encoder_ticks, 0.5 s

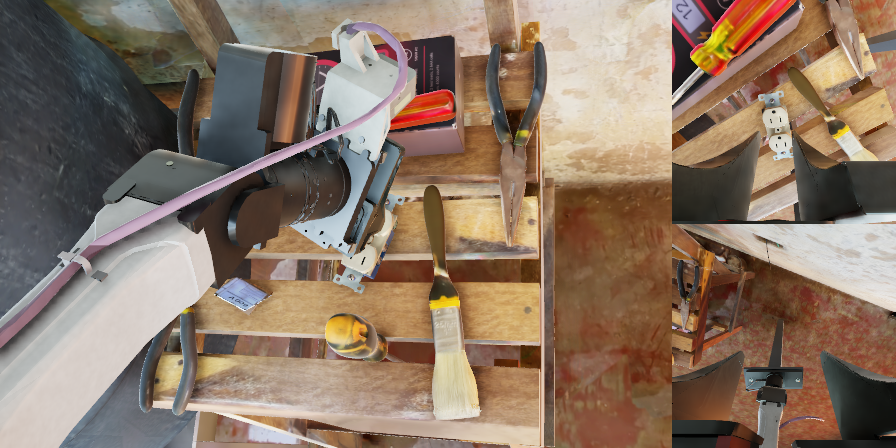R joints -10 86 110 -88 -5 -9, 271 -349 315, 44 0 -90, -1 -100 -1, 87. L joints -35 87 53 -29 9 14, 255 110 75, 28 -39 -88, -78 -62 3, 35. Camera 6 12 685, 37 19 -91, -25 -92 -29
1930,3021,3295,1046,1993,1949,87,1649,3041,2651,1723,2149,2209,35

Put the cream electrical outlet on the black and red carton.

1930,3021,3295,1046,1993,1949,87,1630,3012,2591,1771,2083,2098,34
